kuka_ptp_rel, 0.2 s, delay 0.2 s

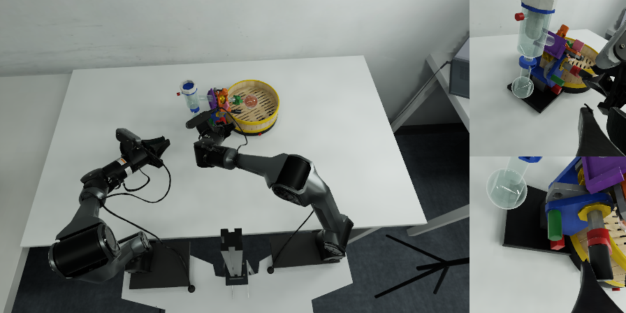R joints 58 122 -94 -58 63 62, 383 27 133, 77 -18 -61, 19 -85 50, 29. L joints 22 70 -27 86 -62 -67, 296 200 205, 68 -68 -27, -64 -74 22, 15. Camera -144 -4 924, 46 -1 -89, -6 -100 -1

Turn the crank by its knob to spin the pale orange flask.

R: PTP_REL {A1 -0.05, A2 -0.06, A3 0.32, A4 -0.11, A5 -0.15, A6 0.20}
R: GRIP(30.3)
L: GRIP(16.0)
